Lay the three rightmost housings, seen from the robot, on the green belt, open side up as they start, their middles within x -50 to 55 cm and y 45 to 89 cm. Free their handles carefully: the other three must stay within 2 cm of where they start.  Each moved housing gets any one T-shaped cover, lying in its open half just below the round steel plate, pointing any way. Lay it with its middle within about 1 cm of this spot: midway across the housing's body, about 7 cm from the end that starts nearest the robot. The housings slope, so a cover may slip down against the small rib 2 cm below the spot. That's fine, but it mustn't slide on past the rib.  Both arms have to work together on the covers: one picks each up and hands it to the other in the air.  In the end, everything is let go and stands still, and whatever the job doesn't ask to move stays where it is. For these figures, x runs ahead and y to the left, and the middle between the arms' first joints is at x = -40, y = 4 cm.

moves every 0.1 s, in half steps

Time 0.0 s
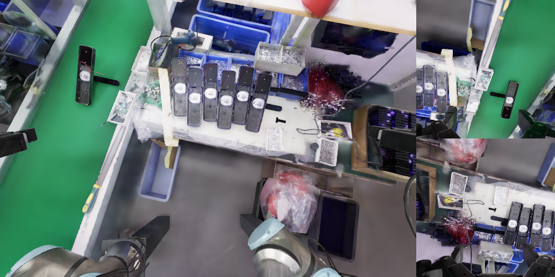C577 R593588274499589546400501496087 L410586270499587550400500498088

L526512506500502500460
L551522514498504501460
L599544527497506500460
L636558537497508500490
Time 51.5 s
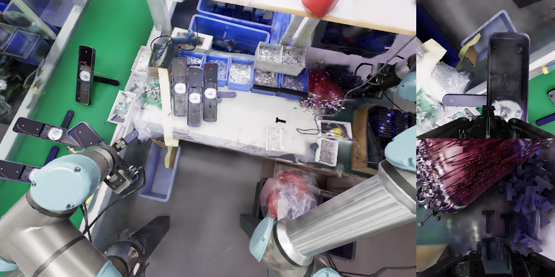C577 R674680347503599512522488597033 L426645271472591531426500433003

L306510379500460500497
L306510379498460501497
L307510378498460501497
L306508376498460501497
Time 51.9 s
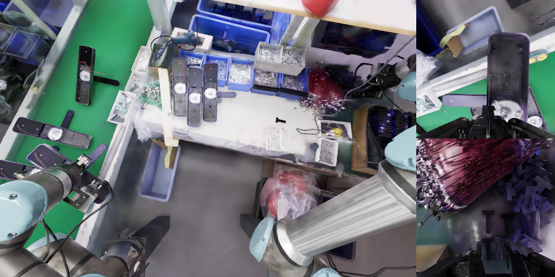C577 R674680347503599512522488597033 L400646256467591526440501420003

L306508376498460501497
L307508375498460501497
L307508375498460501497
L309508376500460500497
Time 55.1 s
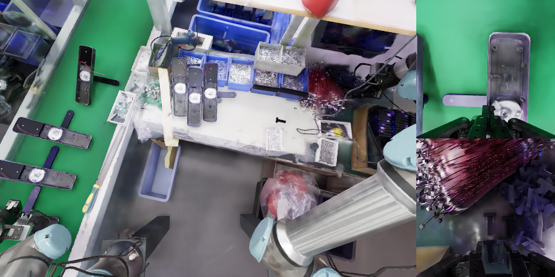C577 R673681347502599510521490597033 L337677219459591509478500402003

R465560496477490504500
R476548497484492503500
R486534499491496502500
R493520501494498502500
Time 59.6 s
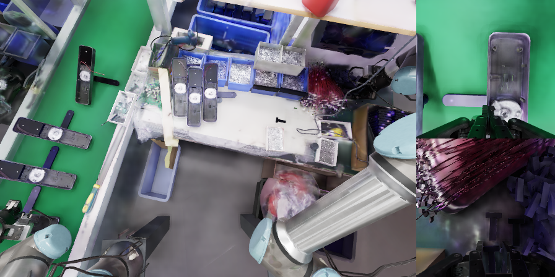C577 R673689347500600500517500599033 L337677219459591509478500402003

R503506497
R503506497
R502504499
R502504499
R499504498
R499504498
R499504498
R499498498
R499494498
R490492498
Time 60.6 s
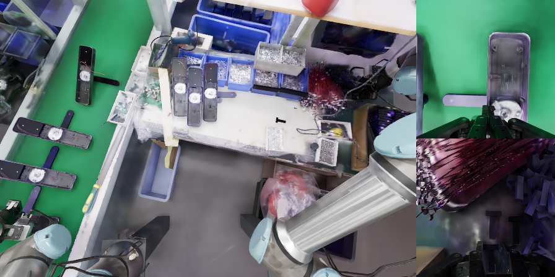C577 R674689347500600500517500599033 L337677219459591509478500402003

R482492497
R471492496
R461494497
R467494499
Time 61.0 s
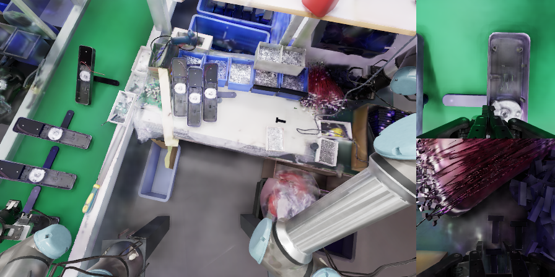C577 R672689346499600500517501598033 L337677219459591509478500402003

R476494499
R484494500
R490494501
R494494502
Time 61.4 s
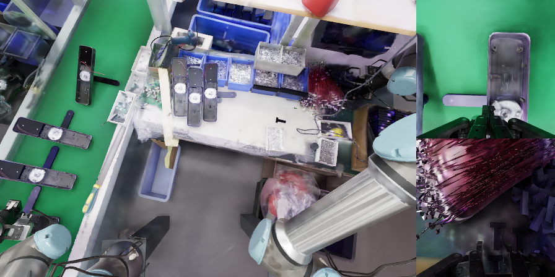C577 R669689346499600500517500598033 L337677219459591509478500402003

R498496501
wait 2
R503502500
R503506500
R503508500
R503510500
R503512500
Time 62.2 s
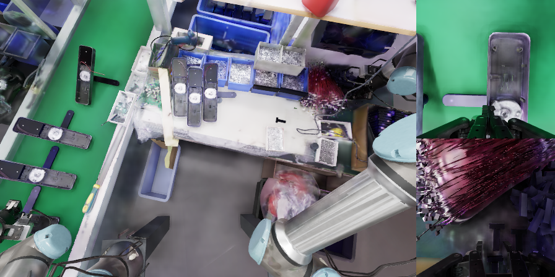C577 R669688346500600500517500599033 L337677219459591509478500402003

R503512500
R503512500
R503512500
R503512500
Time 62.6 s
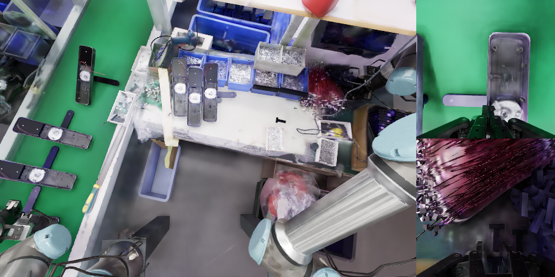C577 R669689347500600500517500599033 L337677219459591509478500402003

R503510500
R503508500
R503506500
R502506499
R502504499
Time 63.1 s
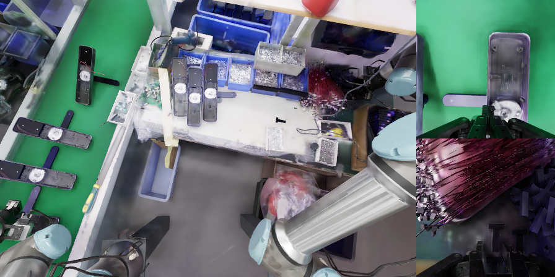C577 R669690347500600500517500599033 L337677219459591509478500402003

hold
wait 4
R504500505
R508500506
R515500506
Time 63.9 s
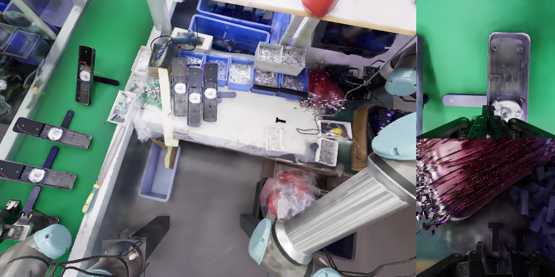C577 R670691347500600500517500599033 L337677219459591509478500402003

R523500502
R526500499
R527500498
R521500498
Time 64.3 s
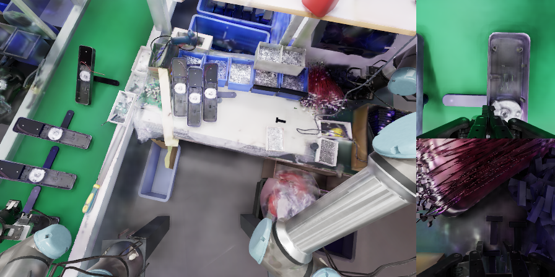C577 R672691347500600500517500599033 L337677219459591509478500402003

R514500498
R507500499
hold
hold
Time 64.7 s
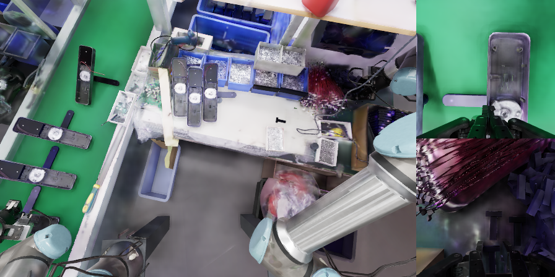C577 R674691347500600500517500599033 L337677219459591509478500402003

R499500498500500500467
R497500500500500500467
R499500498500500500467
hold
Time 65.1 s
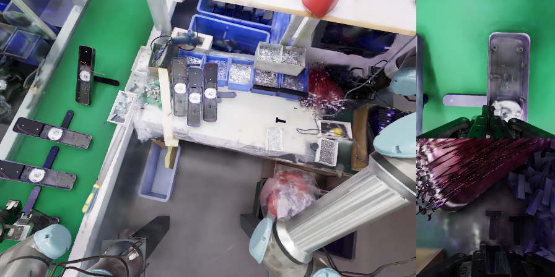C577 R674690347500600500517500599024 L337677219459591509478500402003

R499498498500500500476
R497498500500500500476
R497490500502500499476
R499482498504500499490
R500456494510500497490
R504434489515500496490
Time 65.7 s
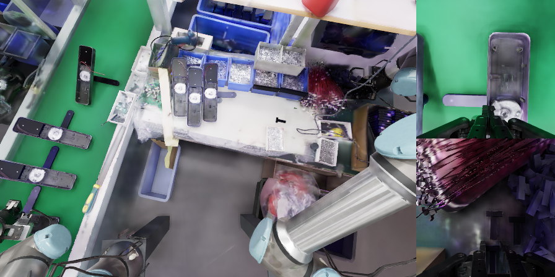C577 R674689347500600501517499599024 L337677219459591509478500402003

R504440489515500496490
R501454492510500497490
R500470494507500499490
R500484497
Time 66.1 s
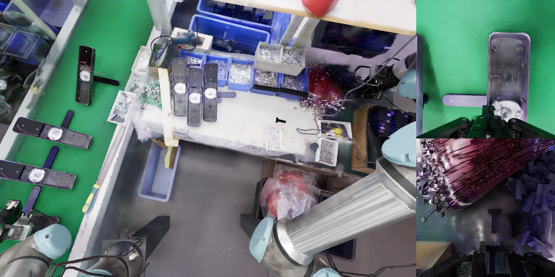C577 R674683345501600506517494598024 L337677219459591509478500402003

R500490500
R500494500
R500494500
hold
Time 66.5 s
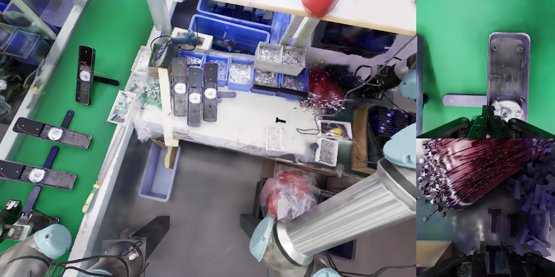C577 R674682345501600507517493598024 L337677219459591509478500402003

hold
hold
hold
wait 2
R488478492 L500500500500500500521
